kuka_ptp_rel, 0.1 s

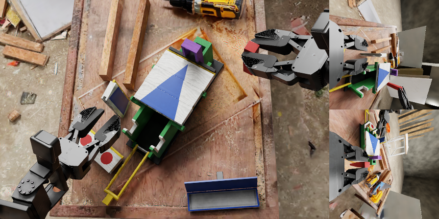R joints -13 -77 46 -114 -59 -2 1, 469 -218 163, 70 57 -42, 63 -77 0, 22. L joints -2 44 -28 -103 31 12 -15, 474 127 71, 65 -63 -42, -69 -72 0, 28. Camera 141 -52 849, 36 5 -93, -29 -94 -17

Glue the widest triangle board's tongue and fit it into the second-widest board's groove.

R: GRIP(5.7)
L: PTP_REL {A1 -0.35, A2 -0.36, A3 -0.25, A4 0.40, A5 -0.19, A6 -0.02, A7 -0.01}
L: GRIP(28.4)
